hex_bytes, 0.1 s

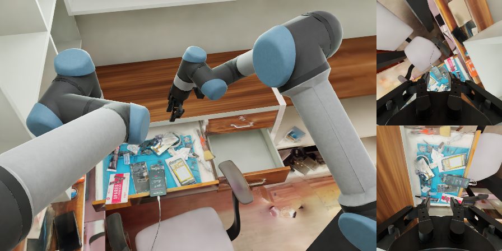R -69 927 842, -33 94 -8, 26 0 -97, 46. L -235 696 515, 1 100 0, -94 0 35, 42. Camera 1431, 0 77 64, 100 0 0

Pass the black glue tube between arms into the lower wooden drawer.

800800800800800800765800800800800800800812
